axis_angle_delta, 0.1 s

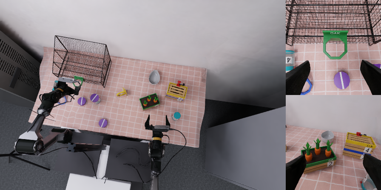R 185 -282 166, 96 6 -26, 9 -99 12, 100. L 300 292 175, 57 -2 -82, -5 -100 -1, 91. Camera -6 -209 1212, 29 4 -96, 14 -99 1

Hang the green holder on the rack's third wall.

left position: 1.4 0.0 -0.4; rotation: -0.19 0.98 -0.09 1.0; gripper: 9.0
